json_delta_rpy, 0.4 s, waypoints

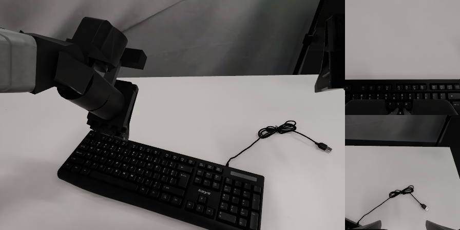R 338 -299 229, 75 -3 -66, -2 -100 2, 74. L 362 93 101, 50 -22 -84, -37 -93 2, 7. Camera 27 -7 459, 74 -1 -67, -3 -100 -2

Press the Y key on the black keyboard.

{"right": {"position": {"x": -0.1, "y": 0.0, "z": -0.2}}, "left": {"position": {"x": -15.8, "y": 6.7, "z": 50.3}, "rotation": {"roll": -0.3, "pitch": -0.3, "yaw": -0.1}, "grip": 1.00}}
